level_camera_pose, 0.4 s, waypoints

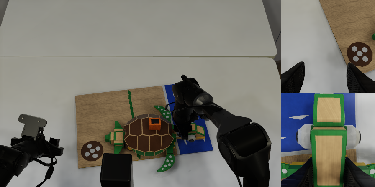R 135 996 561, 4 100 1, 3 0 -100, 31. L -274 911 473, 14 76 63, 97 1 -23, 51. Camera 1082, 0 82 58, 100 0 0
R534749390504600501503500400031 L432728368514576563597501477051

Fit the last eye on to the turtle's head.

R534753389502600502503502400000 L431728368515577562597501476052
